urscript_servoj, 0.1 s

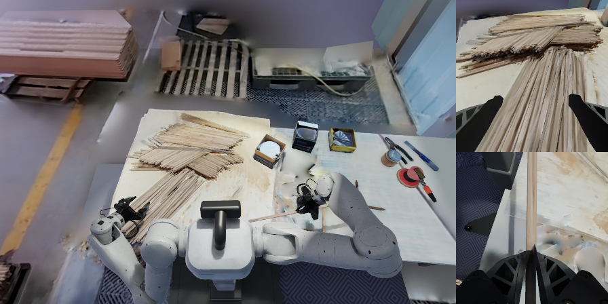R joints -67 40 42 -127 34 -16 58, 190 -337 206, -7 31 -95, 98 20 0, 11. L joints 123 -79 -151 -120 1 29 -82, 257 400 157, 74 -32 -58, -39 -92 2, 82. Camera -192 -32 1361, 51 1 -86, 0 -100 -1
servoj([-1.1681, 0.7009, 0.7345, -2.2088, 0.5896, -0.2868, 1.0158]) # right
rq_move(221) # right
servoj([2.1553, -1.3834, -2.6441, -2.0935, 0.0167, 0.5074, -1.4271]) # left
rq_move(0) # left

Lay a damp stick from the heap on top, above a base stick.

servoj([-1.1452, 0.7271, 0.5604, -2.0486, 0.5543, -0.4306, 0.9877]) # right
rq_move(255) # right
